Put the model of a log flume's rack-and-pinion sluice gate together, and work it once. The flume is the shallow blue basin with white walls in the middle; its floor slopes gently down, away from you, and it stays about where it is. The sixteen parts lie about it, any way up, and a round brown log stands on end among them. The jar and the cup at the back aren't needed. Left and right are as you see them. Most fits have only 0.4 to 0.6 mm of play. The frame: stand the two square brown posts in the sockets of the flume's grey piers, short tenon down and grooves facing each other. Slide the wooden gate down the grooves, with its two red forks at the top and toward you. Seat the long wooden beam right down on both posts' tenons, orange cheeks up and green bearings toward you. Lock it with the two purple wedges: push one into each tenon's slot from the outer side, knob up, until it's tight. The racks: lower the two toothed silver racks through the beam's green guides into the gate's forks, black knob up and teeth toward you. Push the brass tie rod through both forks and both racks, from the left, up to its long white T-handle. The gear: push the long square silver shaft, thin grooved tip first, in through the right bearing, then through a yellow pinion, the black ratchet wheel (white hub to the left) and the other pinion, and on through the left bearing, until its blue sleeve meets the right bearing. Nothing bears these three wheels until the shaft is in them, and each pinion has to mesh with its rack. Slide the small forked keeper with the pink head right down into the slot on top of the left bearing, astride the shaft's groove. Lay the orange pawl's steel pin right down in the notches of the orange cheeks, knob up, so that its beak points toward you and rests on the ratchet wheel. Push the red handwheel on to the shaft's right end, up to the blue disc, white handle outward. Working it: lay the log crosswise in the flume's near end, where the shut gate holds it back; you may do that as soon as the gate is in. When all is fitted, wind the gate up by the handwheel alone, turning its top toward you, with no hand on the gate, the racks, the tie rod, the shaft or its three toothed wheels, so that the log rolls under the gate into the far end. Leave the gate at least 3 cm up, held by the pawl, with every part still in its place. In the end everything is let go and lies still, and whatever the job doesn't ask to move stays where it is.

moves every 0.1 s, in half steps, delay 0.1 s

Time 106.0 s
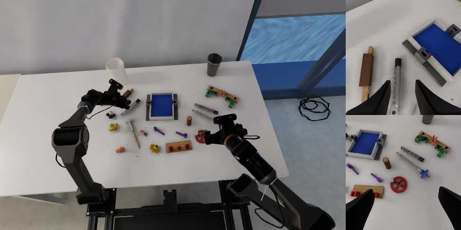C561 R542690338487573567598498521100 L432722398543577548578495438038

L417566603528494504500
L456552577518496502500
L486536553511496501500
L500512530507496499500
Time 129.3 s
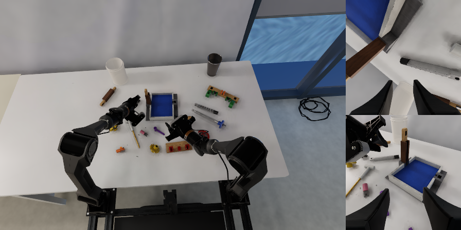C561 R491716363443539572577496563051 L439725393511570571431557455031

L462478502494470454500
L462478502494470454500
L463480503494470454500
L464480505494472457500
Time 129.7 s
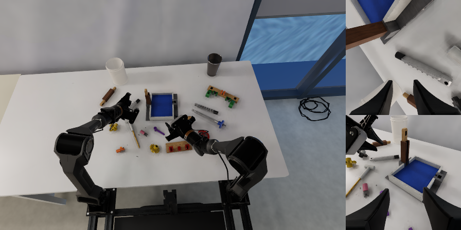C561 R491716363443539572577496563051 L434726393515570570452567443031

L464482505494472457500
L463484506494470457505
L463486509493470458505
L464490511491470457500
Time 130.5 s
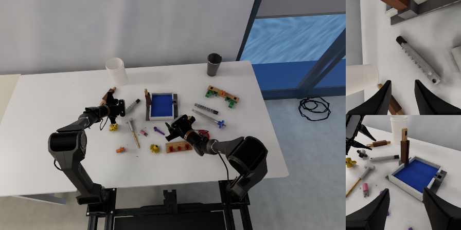C561 R491716363443539572577496563051 L422728394525570567504568427036

L459484520496470456500
L458484522496470456500
L457484524496470456500
L456484526496470456500
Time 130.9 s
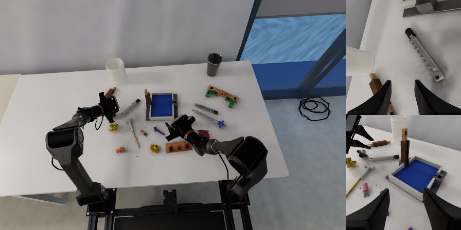C561 R491716363443539572577496563051 L415730395530569567530559425036

L455484524496470456500
L452482524497470454500
L452482524498470456500
L449482524498470456500
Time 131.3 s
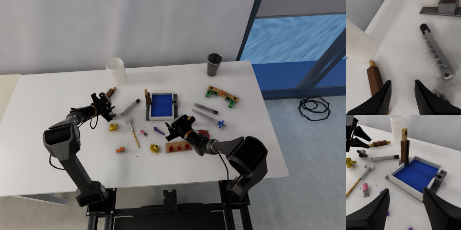C561 R491716363443539572577496563051 L408732398534565568554545429036

L449482524498470456500
L446480524500472455500
L445480522500472455500
L445480522500472455500
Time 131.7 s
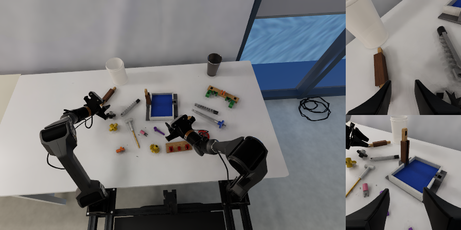C561 R491716363443539572577496563051 L400734400538560570573527437036

L445480522500472457500
L461478519503480470500
L472482525504484478500
L480484531505488482500
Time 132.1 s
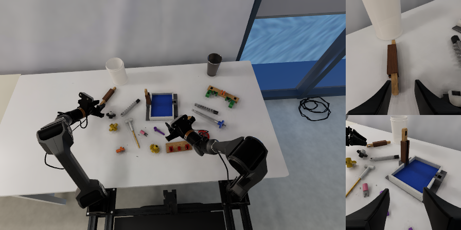C561 R491716363443539572577496563051 L393735401540555573584509447036

L482486534505488482500
L484484530505488485500
L489480526506492489500
L494478524507494493500
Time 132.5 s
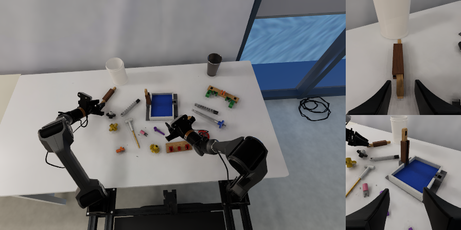C561 R491716363443539572577496563051 L392738405541553575587501451036

L500478524507496496500
L504478526507498499500
L504478526507498499500
L500476521507498499500
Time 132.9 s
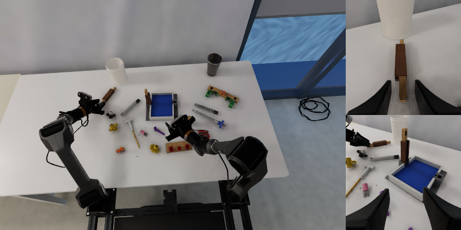C561 R491716363443539572577496563051 L392739407541552575588500452036

L496476517507496499500
L494474514506496500500
L494472514506496500500
L494472514506496500500
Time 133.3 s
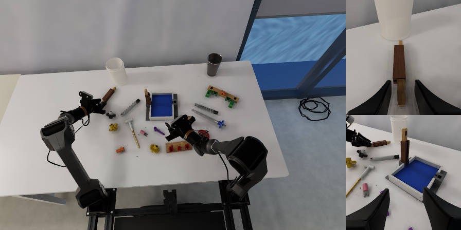C561 R491716363443539572577496563051 L393739408542551575588499452036

L494472511507496502500
L495476510507496502500
L495480507504498502500
L497484505
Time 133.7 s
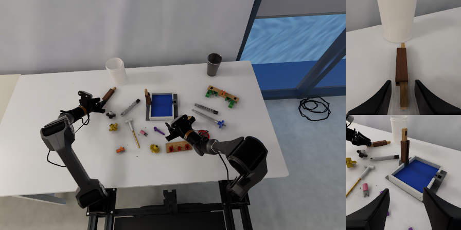C561 R491716363443539572577496563051 L392738409541550576589499454036

L499492501
L500496500
hold
hold
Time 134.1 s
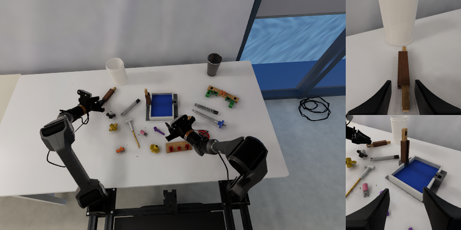C561 R491716363443539572577496563051 L392736409540549577589500454036

hold
hold
hold
hold
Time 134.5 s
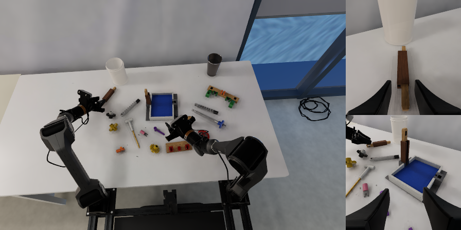C561 R491716363443539572577496563051 L392736409540550577588501453036

L508508515
L515516526503500500500
L519524537
L523534538
L516534534
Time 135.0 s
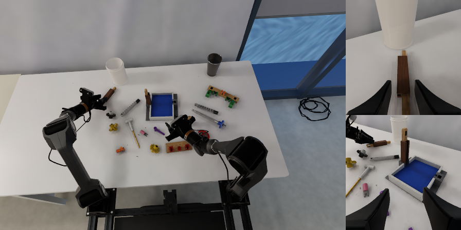C561 R491716363443539572577496563051 L394737413540549577588502453036

L512530529
L506524516
L501518507
L497516503497496497500
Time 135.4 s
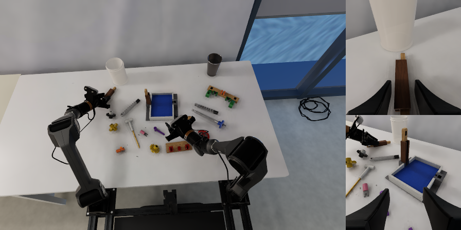C561 R491716363443539572577496563051 L397740418541549577588503452036

L497514500
L497514500
L499514499
L500512500497498497464
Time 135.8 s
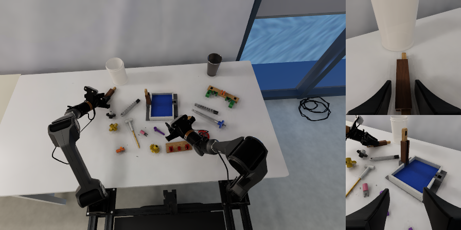C561 R491716363443539572577496563051 L397740418540549578588502453036

L500508500499498499464
L500504500499500499478
L500502500500500500479
L500502500500500500479
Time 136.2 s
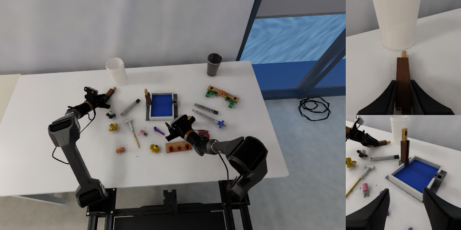C561 R491716363443539572577496563051 L396741418540549578589501454021

L500480497
L500456497
L500442497
L499430499
L499444499
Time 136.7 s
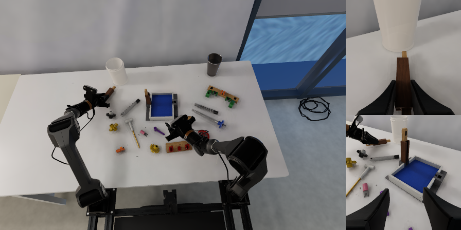C561 R491716363443539572577496563051 L397737418540550577589500454021

L497464500
L496474501
L496478501
L496478501
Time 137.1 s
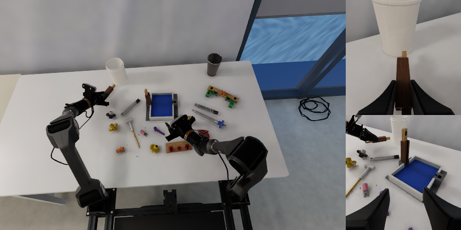C561 R491716363443539572577496563051 L397734417540550577589499454021

L496478501
L496480501
L496488501
L497494500
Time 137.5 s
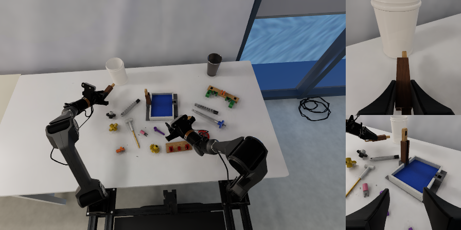C561 R491716363443539572577496563051 L397732418540549577589501454021

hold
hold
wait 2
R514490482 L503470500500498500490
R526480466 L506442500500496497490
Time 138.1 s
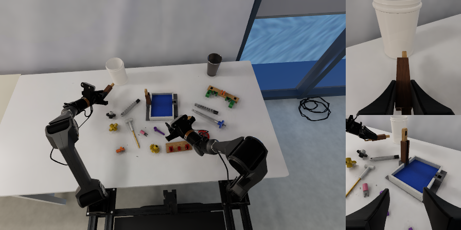C561 R492716363443540572577496563051 L396731418540549578589501454021

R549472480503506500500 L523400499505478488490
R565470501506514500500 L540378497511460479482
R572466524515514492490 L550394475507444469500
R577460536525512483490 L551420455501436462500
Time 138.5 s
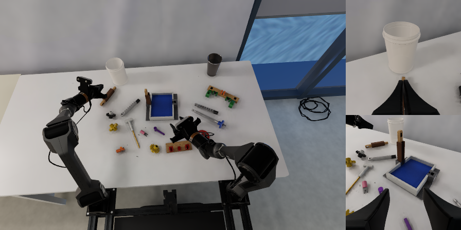C561 R501712361447538576580494559046 L401711417529541586595495470000

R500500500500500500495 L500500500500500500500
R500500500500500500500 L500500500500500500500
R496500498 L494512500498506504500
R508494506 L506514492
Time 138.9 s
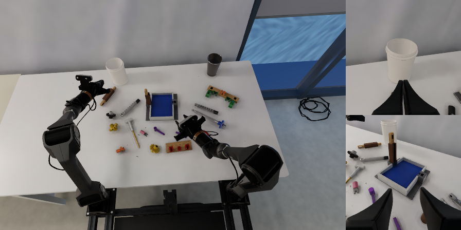C561 R503711362449537578581491558041 L402705416524538589597493478000

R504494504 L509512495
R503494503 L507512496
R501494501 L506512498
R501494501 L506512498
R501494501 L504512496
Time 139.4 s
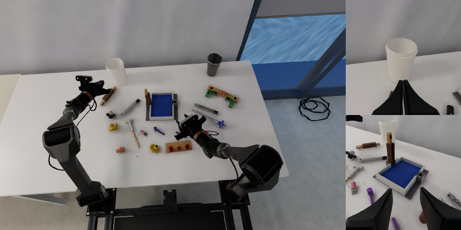C561 R504711363450537578582491557041 L403706416524538589597492478000

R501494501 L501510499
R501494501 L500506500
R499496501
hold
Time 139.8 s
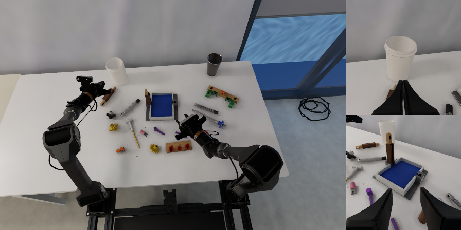C561 R504711363450537578582491557041 L403706415524539589597491478000

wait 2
L500502500500500500540
L500500500500500500540
L500500500500500500538
L500502500500500500518
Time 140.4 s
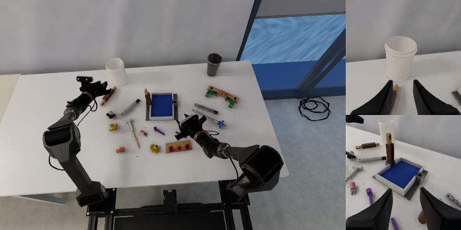C561 R504711363450537578582491557041 L403706415523539589597491478037

L500502500500500500506
hold
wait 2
L497476500
L496452498499502501500
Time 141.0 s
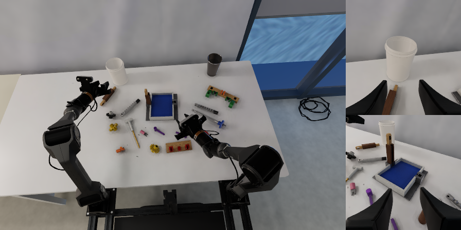C561 R504711363450537578582491557041 L403706415523539589597490479049

L468500488495514510490
L439552477493528519490
L423606461492536521493
L427638448491538516500
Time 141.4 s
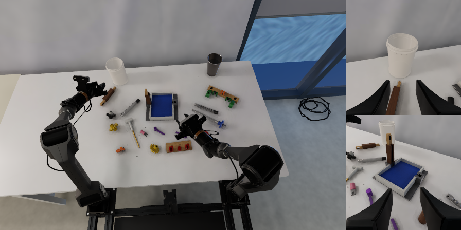C561 R504711363450537578582491557041 L398709413528543586596494471039

L453640459495538512500
L475630474501536507500
L499588501503524503500
L516548521504514502500
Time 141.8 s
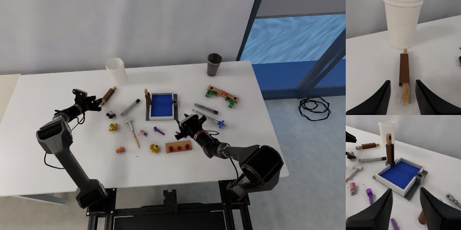C561 R504711363450537578582491557041 L389735406542549576588497453038

L514512522504508502500
L512496516504504502500
L505494509
L500496503
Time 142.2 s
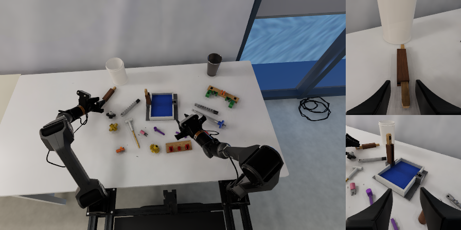C561 R504711363450537578582491557041 L391737409544549576587498451038

L497496503
L497496503
L498496504
L499498501
hold
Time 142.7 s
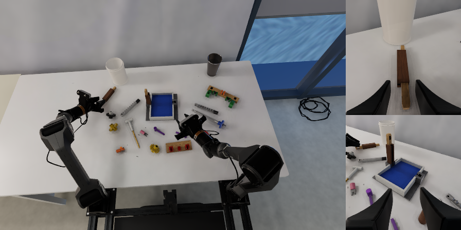C561 R504711363450537578582491557041 L391737409544548576587498451038

hold
hold
L509506513501498501500
L517510525501494504500
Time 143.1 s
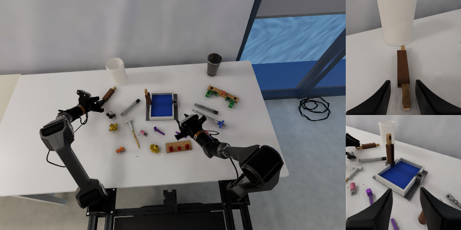C561 R504711363450537578582491557041 L391737409543548576587498451038

L521516535501494504500
L525520540
L519520534
L515516529
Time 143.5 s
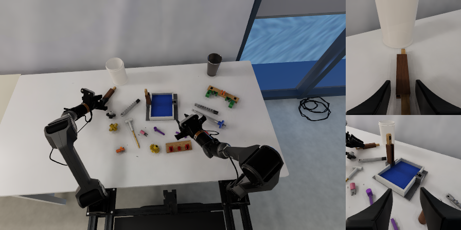C561 R504711363450537578582491557041 L395739414542548577588500453038

L507510517
L502506509
L500502503
hold
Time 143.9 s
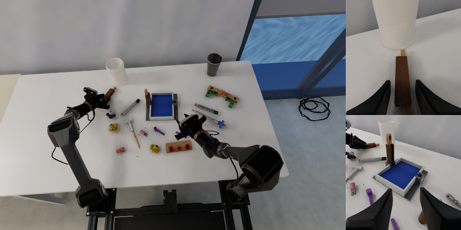C561 R504711363450537578582491557041 L396741417541548577588501453038

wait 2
L500500503499498499461
L501500501499498499461
L501500501499498499476
L500500500500498500479
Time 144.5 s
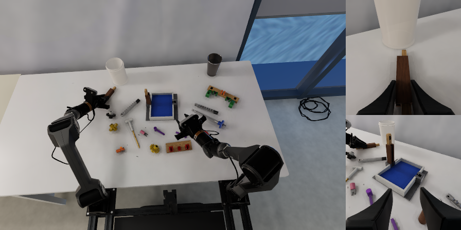C561 R504711363450537578582491557041 L396741417540549577588501453022

L500500500500500500479
L500500500500500500479
L501478499
L500454497
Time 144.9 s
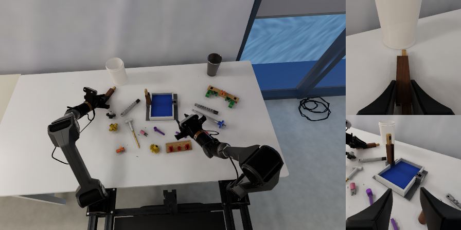C561 R504711363450537578582491557041 L396741417540549578589500454021

L500440497
L501430499
L501450499
L499470499
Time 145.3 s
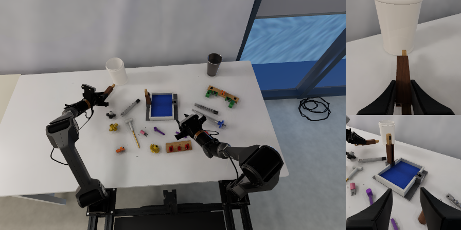C561 R504711363450537578582491557041 L396734417540549577589499454021

L497482500
L497484500
L497484500
L497486500
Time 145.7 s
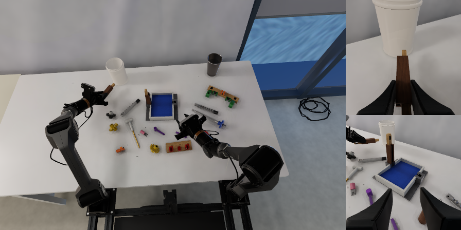C561 R504711363450537578582491557041 L396733417541549577589499454021

L497490500
L497496500
hold
hold
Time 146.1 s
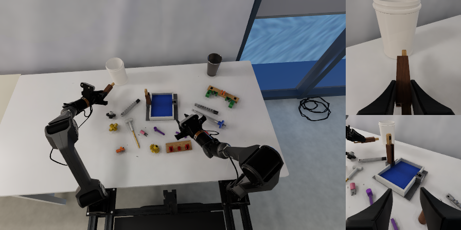C561 R504711363450537578582491557041 L396731417540549577589500454021

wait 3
R487504488510494491500 L503470500
R472508477521486481500 L506440500501498499490
R460516461530480471500 L524398500508478488490
R462530451532480464500 L538370501513458478490
R463534452535482458500 L547386477509442468490
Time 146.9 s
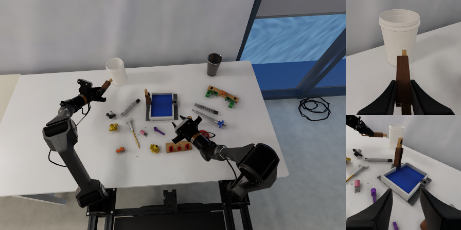C561 R497711358444531577572472563041 L397717417534544583593499462021

R466536458537484457500 L549412456502436460490
R474532489526490469500 L540458430488434460490
R481528514514496482500 L532490415480436459490
R492520521505502493500 L535522407467442457490
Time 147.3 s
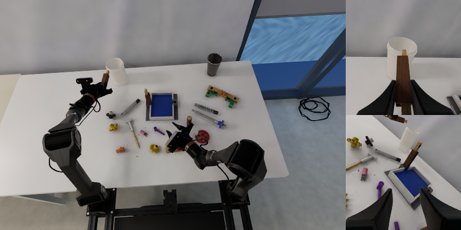C561 R491715354443528577559449562041 L406703409511540591598479498021

R495510512 L542544406460446455490
R501506504 L566558409453456453490
R503506503 L589566410446466451490
R504508502 L617566415442478450490
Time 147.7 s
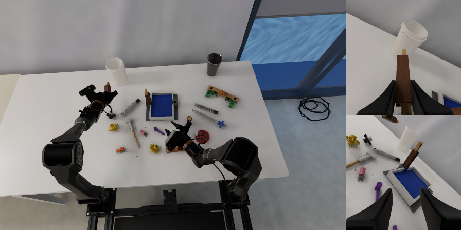C561 R490716355443527578559448562041 L413708396499556583588461528021

R504508502 L634562416441486448490
R504506502 L652548421442496450490
R504504502 L660532424446504451490
R504502502 L663516425452510455490
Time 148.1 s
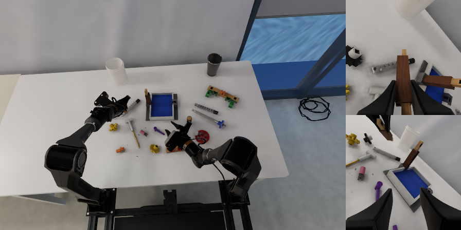C561 R490716355443528578559448562041 L434716383511578561571451550021

L662510420453514456490
L660502412453520459490
L656496407453524459490
L647488404455526462490
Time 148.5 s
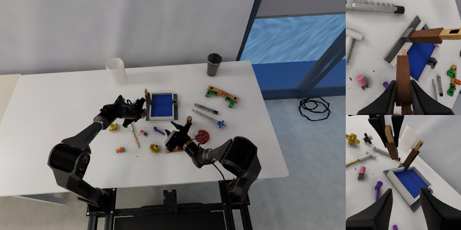C561 R490716355443528578559448562041 L460715371536585540562447558021

L639480403458526462490
L605484423468522473490
L574490442474518480490
L540500467485512489490
